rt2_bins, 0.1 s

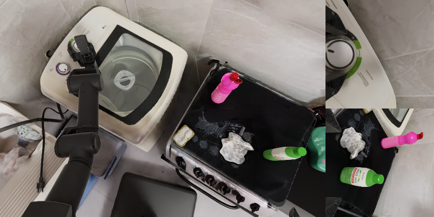R 268 -445 246, 77 29 -57, 36 -93 1, 108. L 683 595 43, 60 69 -41, 67 -71 -22, 73. Camera 246 20 899, 27 8 -96, 28 -96 0

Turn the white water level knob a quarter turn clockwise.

0 128 128 128 128 128 128 0 127 126 131 128 128 128 80
